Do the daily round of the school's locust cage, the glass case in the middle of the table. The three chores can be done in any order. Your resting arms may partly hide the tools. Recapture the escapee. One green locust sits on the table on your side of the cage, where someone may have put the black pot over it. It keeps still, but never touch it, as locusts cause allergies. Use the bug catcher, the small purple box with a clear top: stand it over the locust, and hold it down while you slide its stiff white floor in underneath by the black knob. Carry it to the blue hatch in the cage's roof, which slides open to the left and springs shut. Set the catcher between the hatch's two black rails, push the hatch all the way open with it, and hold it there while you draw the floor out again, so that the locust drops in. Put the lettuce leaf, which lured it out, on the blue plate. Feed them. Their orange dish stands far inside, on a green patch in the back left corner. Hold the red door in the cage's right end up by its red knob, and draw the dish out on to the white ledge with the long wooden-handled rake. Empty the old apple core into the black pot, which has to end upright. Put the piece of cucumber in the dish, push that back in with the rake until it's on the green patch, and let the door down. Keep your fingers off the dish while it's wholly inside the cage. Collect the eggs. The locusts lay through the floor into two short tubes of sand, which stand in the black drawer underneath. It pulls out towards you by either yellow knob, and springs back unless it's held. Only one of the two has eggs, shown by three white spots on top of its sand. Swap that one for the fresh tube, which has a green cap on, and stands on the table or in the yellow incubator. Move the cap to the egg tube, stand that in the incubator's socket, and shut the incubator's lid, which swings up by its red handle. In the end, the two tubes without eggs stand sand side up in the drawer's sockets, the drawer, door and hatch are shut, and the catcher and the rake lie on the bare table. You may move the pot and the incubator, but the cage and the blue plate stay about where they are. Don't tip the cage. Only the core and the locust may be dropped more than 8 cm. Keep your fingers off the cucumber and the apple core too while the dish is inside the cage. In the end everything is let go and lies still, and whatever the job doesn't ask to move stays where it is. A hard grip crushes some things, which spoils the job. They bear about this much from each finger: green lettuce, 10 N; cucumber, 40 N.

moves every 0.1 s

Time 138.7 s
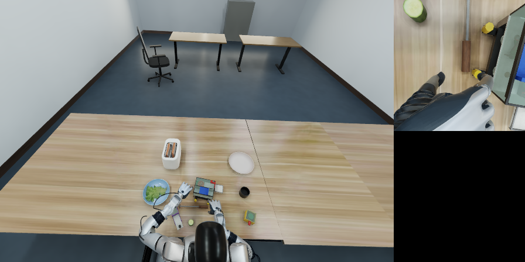C547 R532771321473596507498492600050e574749265 L497752341516597519553476581029e448728279

R478508504501503499500 L497484517504508502500
R480506503501503500483 L499488511503504501500
R486502501501501500483e486503503 L500491506503502500500e501497504
R486500502502501500495 L501491505503500499500
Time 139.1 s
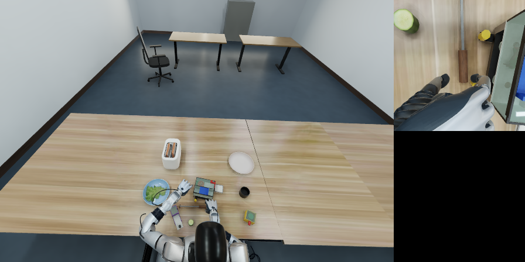C547 R528773323474596508504493600033e567751267 L496751343515597518557476579030e448726281

R489499501e493500505 L501491504503501499500e501499502
R490498500e497499508 L501491504503500499500e500499502
R489499500 L501491505503500499500
R489500498e496499506 L501493504e500499502
